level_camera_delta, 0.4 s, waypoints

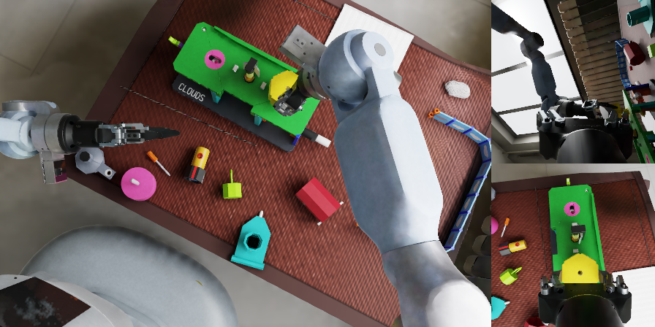R 76 976 287, -24 96 16, 57 0 82, 66. L -134 908 189, 97 -24 -5, 24 94 24, 78. Camera 1118, 0 99 15, 100 0 0

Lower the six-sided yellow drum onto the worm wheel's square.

R500511500500500499459 L501499499500499501499
